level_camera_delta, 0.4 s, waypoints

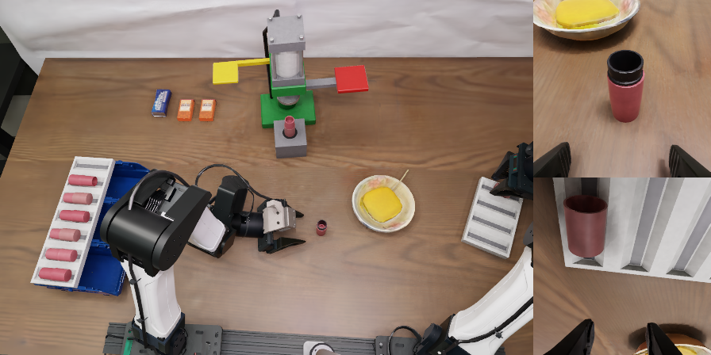R 429 773 325, -33 94 8, -31 -2 -95, 35. L 9 835 258, 91 41 3, 3 0 -100, 58. Camera 856, -7 90 42, 100 8 0

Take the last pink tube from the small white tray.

R544524511501518495499 L500500500500500500500
